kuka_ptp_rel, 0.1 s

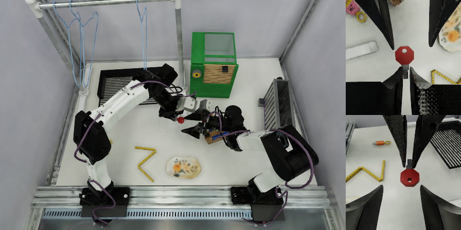R joints 27 88 25 60 -53 -1, 257 -29 161, 18 98 -2, 98 -18 -2, 56. L joints -38 107 101 -68 30 60, 276 11 179, -14 -54 -83, -97 24 1, 11. Camera -174 -13 980, 50 4 -87, 0 -100 -4

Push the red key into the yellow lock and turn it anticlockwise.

R: PTP_REL {A1 0.10, A2 -0.02, A3 0.01, A4 -0.36, A5 0.19, A6 -0.08}
R: GRIP(49.4)
L: GRIP(0.0)
